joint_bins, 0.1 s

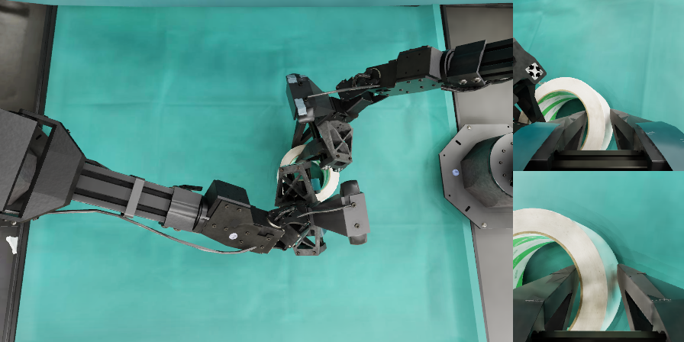R joints -23 11 42 68 32 -86, 40 -87 38, -33 51 -79, 94 18 -28, 26. L joints -15 39 -9 41 41 -48, -47 -121 43, 34 -51 -79, -94 -20 -27, 26. Camera -133 9 680, 21 -3 -98, 0 -100 3

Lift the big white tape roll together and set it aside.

128 120 125 114 133 144 0 128 124 126 124 133 134 0
